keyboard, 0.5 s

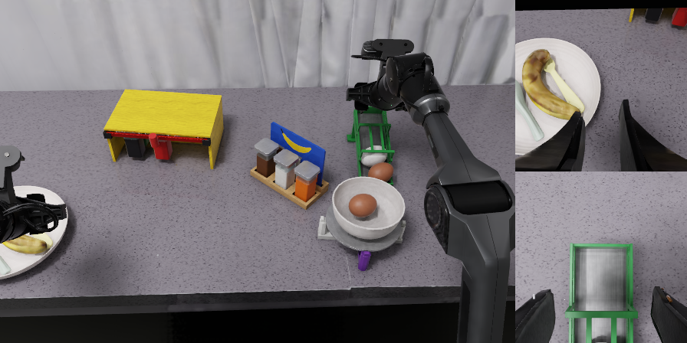R 250 580 811, 2 76 65, 100 1 -4, 68. L -339 541 482, -11 66 74, 99 0 14, 30. Camera 726, 0 69 72, 100 0 0

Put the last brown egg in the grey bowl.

R> a2 f13 s65 k5 z4
